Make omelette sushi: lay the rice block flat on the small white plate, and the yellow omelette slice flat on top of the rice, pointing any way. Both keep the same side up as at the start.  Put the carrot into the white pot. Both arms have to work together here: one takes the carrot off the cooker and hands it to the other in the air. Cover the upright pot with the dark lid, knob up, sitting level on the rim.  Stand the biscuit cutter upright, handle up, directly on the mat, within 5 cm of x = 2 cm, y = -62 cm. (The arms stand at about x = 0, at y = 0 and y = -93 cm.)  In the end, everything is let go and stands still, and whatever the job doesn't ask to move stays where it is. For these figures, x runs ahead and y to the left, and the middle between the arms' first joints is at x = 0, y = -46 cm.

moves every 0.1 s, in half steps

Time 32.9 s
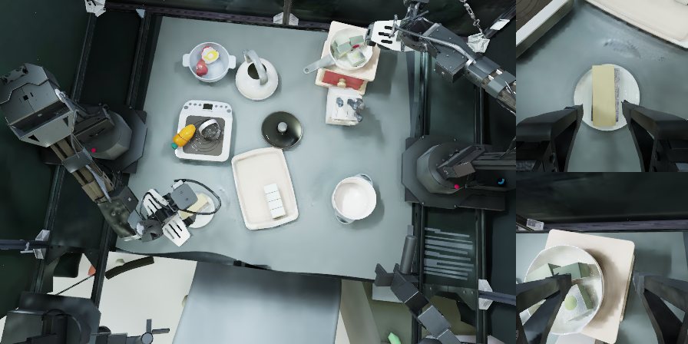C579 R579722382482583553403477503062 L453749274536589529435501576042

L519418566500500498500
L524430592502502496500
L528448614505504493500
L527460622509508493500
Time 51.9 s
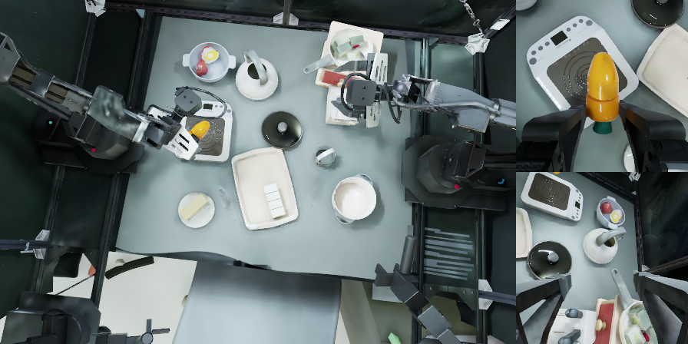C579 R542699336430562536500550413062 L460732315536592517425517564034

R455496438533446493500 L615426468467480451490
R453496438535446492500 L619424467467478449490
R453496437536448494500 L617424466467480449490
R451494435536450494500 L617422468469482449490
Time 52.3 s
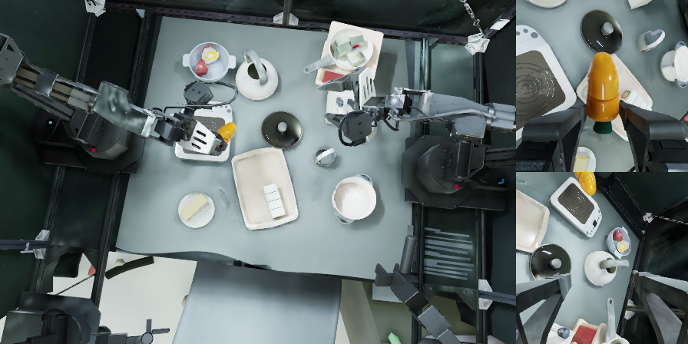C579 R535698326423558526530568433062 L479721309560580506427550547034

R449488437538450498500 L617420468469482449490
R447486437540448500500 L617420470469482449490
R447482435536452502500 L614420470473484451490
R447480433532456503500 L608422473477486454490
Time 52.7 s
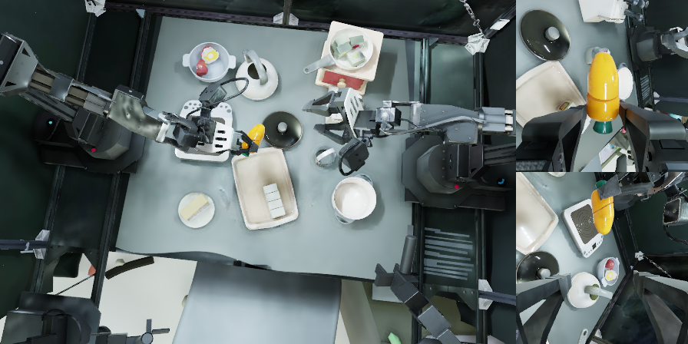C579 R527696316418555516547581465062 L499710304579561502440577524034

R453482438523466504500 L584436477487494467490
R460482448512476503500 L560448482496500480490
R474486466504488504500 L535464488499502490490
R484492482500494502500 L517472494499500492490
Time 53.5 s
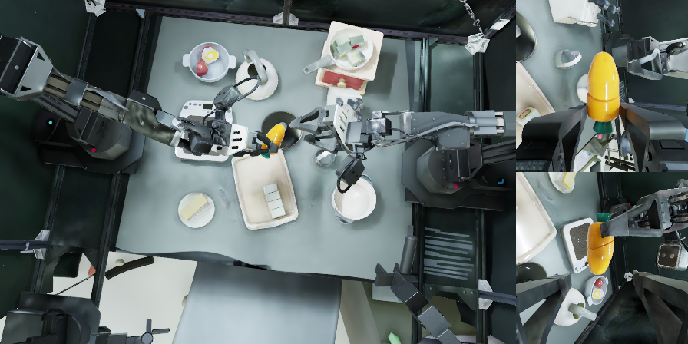C579 R521695309416553509551584479062 L508704302585552502448583520034

R493494495 L506482497
R493494493 L504482496
R493492495 L504482496
R493494495 L506482497
R493494495 L504482496
R495494494 L504482496
R495494494 L504482496
R495494494 L504482498
R495494494 L504482496
R495494494 L504482498
R495494494 L504482496
R493494495 L504482496
R493494495 L504482496
R495496494 L504482496
R495496494 L502488498
R495496494 L502490500
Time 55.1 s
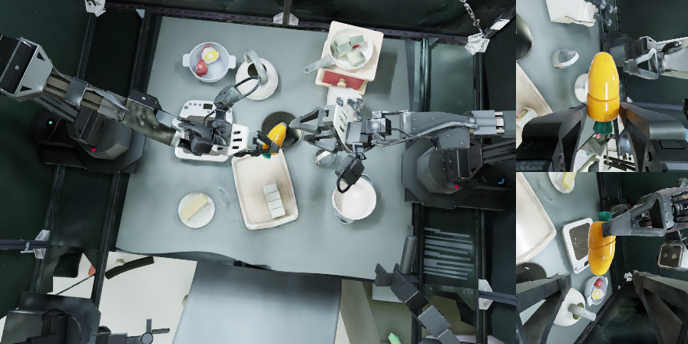C579 R521695309416553509551584479062 L509703301586551501449584520034

R493496495 L500492500
R495494494 L500492500
R495494494 L500494500
R481500494 L500494500
R467508495 L500492500
R451518495 L500494500
R443520496 L500494500
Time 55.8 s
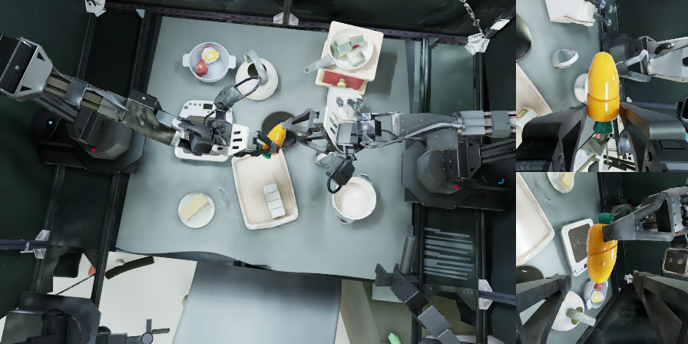C579 R516698309416554509551583480062 L509703301586551501449584520034

R445520496 L500492500
R449518497 L500494502
R455514497 L500492500
R462510498 L500494500
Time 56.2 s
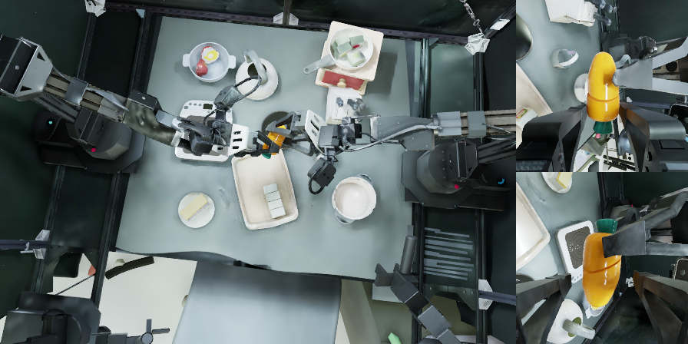C579 R508703309416554509552583480062 L509703301586551501449584520034

R476504499 L500492500
R486496497 L500492500
R492490497496502504460 L500492500
R494492499496502502460 L500494500
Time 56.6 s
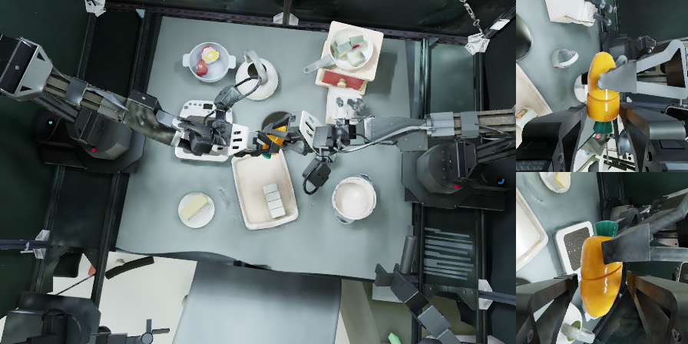C579 R506704309416554509551583480048 L509703301586551501449584520034

R494492497496500502472 L500494500
R496492496496500502488 L500494500
R494490497496500502489 L500494502
R494492499498500502489 L500496502
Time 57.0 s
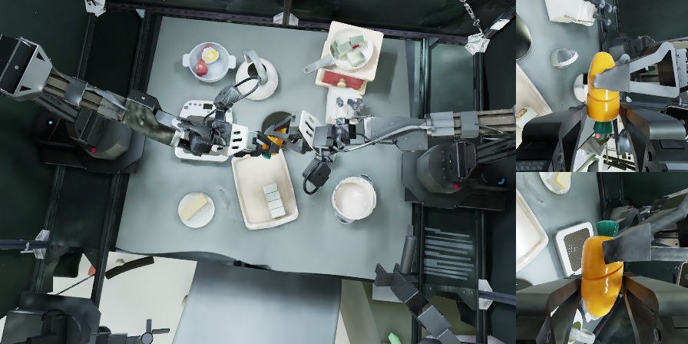C579 R506704309416554508551583480032 L509703301586551501450584519034

R496492496 L500496502
R496492498 L500496502502500500526
R496492498 L502494502502500500526
R496492498 L500496502500500500517
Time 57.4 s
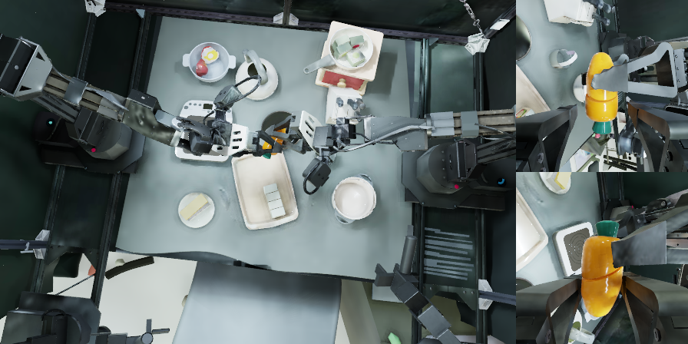C579 R506704309416554508551583480032 L509702301586551501450584520056

R496492498 L500498502
R496492498 L500498502
R494492499
R496492498
R496492498 L484488502
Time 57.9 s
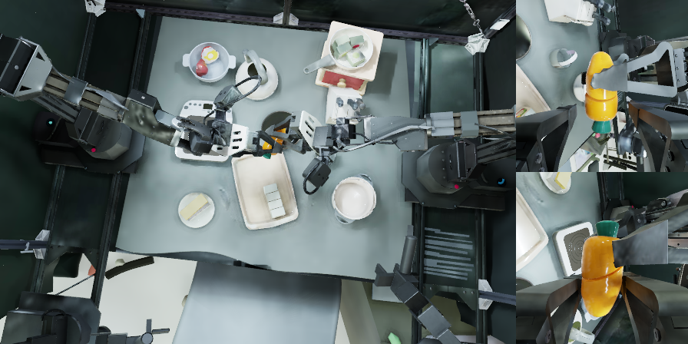C579 R506704309416554508552583480032 L509702301586551501450584520057

R496492496 L470478503
R514490495 L445486512
R531488493 L428504522
R566502479 L460552540518500518500
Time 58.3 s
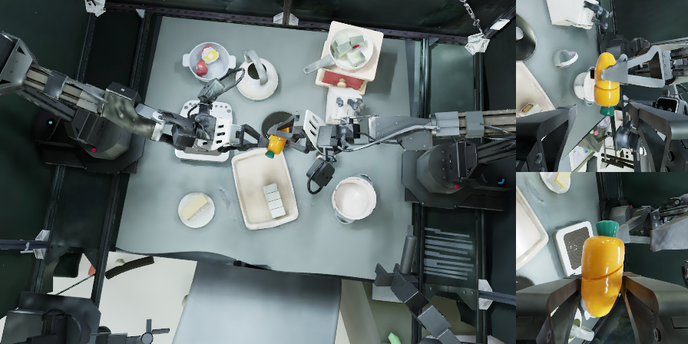C579 R508703309416553509551584480032 L501698303587550501451585519057

R589520469 L497594551534502533500
R598536454496500478490 L522620560543498542500
R598544452498500458490 L533620565545496546500
R595556450496502442490 L537610563547498545500
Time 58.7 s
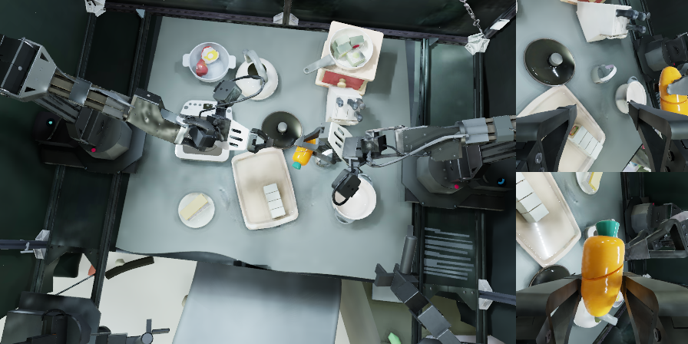C579 R526709303425566509563575478032 L504717312572568515433562542057

R593558450495502436490 L539608562547498545500
R587550451493502436490 L537608565547496545500
R581544451493502436490 L537606565547498545500
R581548449493502434490 L535600563547498541500
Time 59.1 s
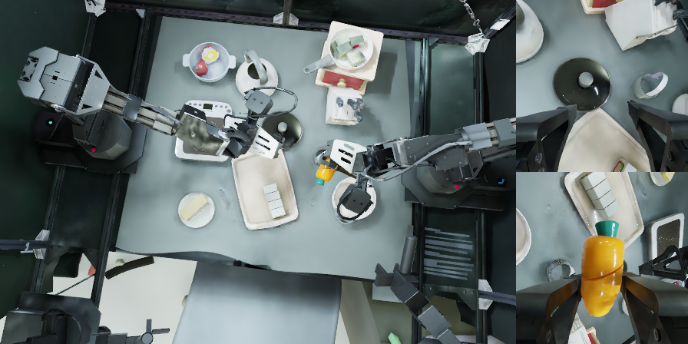C579 R542718295457590508586544474032 L511736321552577536421527556057

R581550449495502434490 L532592561544498538500
R579552452495502434490 L525570552531498525500
R579554452495502436490 L518550540518498514500
R577560452495502456490 L509524527507496507500
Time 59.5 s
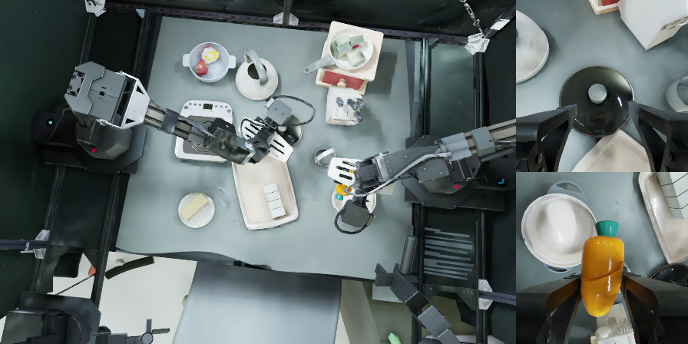C579 R555728288493600506596508472032 L515749327541577549420505559057

R573564452495500474490 L502508520
R557562466497498488490 L499500514
R540556478499500492490 L497500512
R521534490 L495500513
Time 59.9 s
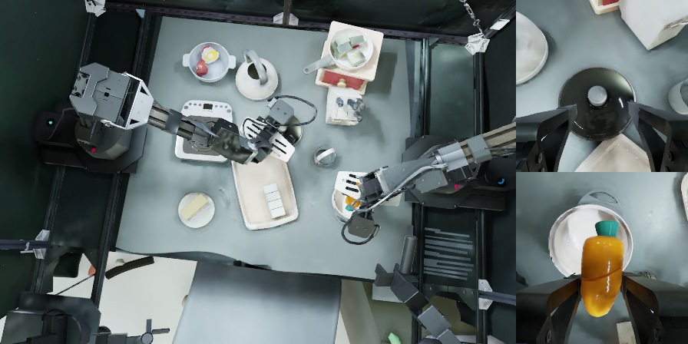C579 R563737283500600505596502472031 L516749328540577549419505559057

R515518492 L495498511
R512510495 L495498511
R512508497 L495498513
R512508495 L497496510
R512508495 L497496510
